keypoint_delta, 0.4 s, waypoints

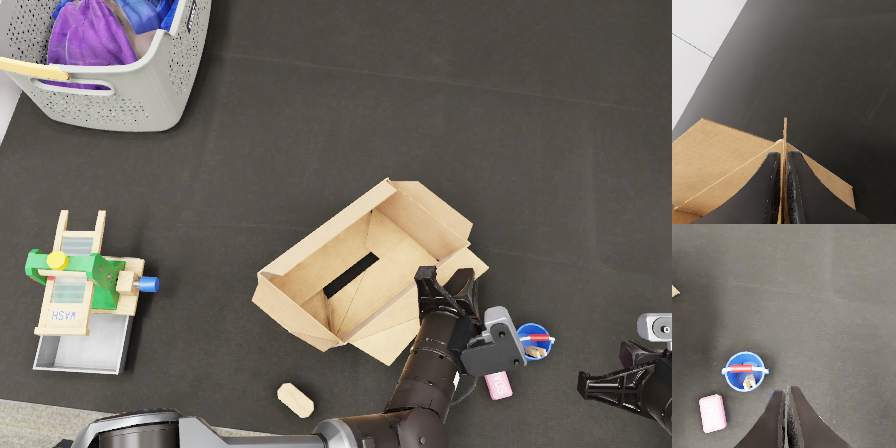R 317 640 101, 1 82 57, 100 0 -2, 0. L 158 693 198, 40 37 84, 42 73 -53, 2. Camera 854, 0 93 36, 100 0 0

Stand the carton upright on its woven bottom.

R500500500500500500500500500 L494496505499497502502504498
